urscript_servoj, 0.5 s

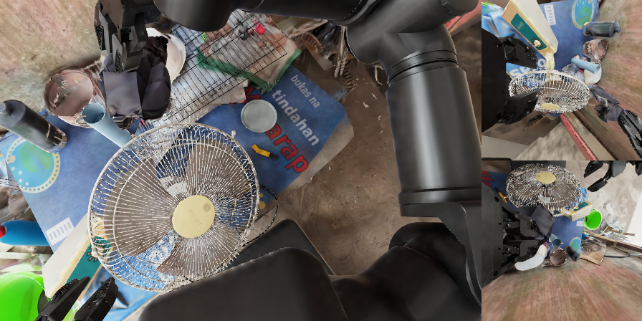R joints -103 -33 67 -104 -17 72 77, 516 -37 423, 26 41 -88, 96 -3 27, 10. L joints 42 45 63 -147 104 74 -6, 257 226 229, 45 -65 -61, -49 -75 44, 60. Camera 157 -37 793, 24 -17 -95, -57 -82 1
servoj([-1.7941, -0.5701, 1.1694, -1.8131, -0.3040, 1.2575, 1.3444]) # right
rq_move(225) # right
servoj([0.7320, 0.7772, 1.1025, -2.5717, 1.8126, 1.2978, -0.1006]) # left
rq_move(70) # left

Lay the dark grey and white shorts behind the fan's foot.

servoj([-1.7715, -0.4374, 1.1525, -1.7345, -0.2874, 1.2017, 1.2908]) # right
rq_move(255) # right
servoj([0.8082, 0.7996, 1.1257, -2.5870, 1.8068, 1.2397, -0.1151]) # left
rq_move(73) # left
